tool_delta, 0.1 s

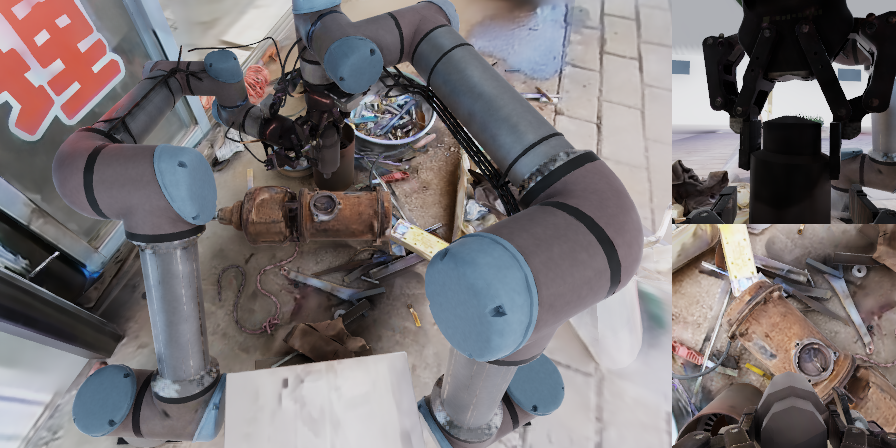R -31 601 587, 1 100 -1, -74 0 -67, 59. L -26 633 581, 87 -1 -49, -49 -1 -87, 88. Camera 924, -1 85 52, 100 2 0

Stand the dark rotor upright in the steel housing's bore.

R499500498500500500460 L498502476500499500500
